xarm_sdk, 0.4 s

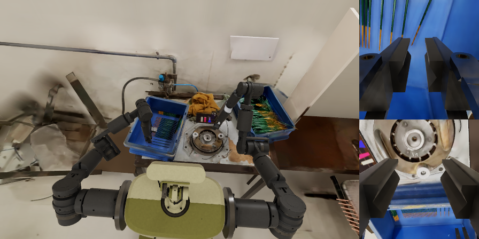R 513 -194 265, 6 19 -98, -96 30 0, 41. L 465 203 124, -4 -2 -100, -100 -5 4, 14. Camera -147 -17 1252, 57 3 -82, 6 -100 1
right.set_servo_cartesian([513.0, -194.4, 265.5, 180.0, 11.5, -107.2])
right.set_gripper_position(453)
left.set_servo_cartesian([465.2, 202.7, 123.7, 177.5, -1.1, -87.2])
left.set_gripper_position(159)

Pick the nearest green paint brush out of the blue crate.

right.set_servo_cartesian([512.1, -191.8, 264.6, 179.9, 11.5, -106.7])
right.set_gripper_position(445)
left.set_servo_cartesian([463.5, 188.4, 80.0, 177.1, -2.4, -110.9])
left.set_gripper_position(164)
